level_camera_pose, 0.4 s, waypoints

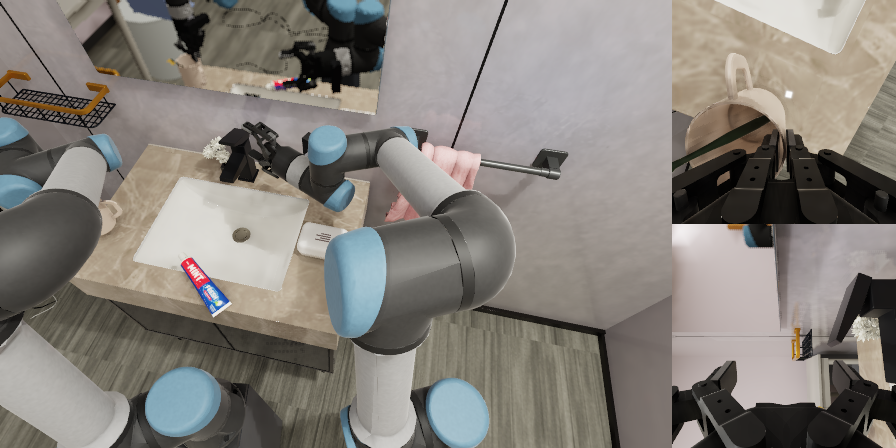R -208 667 690, -79 0 61, 0 100 0, 85. L -659 820 564, 0 100 -1, 18 -1 -98, 6. Camera 945, 1 83 55, 100 -1 0
R448667423421500561500600500085 L335705391500600499518499402006

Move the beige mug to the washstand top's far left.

L346705423501600499566499425000
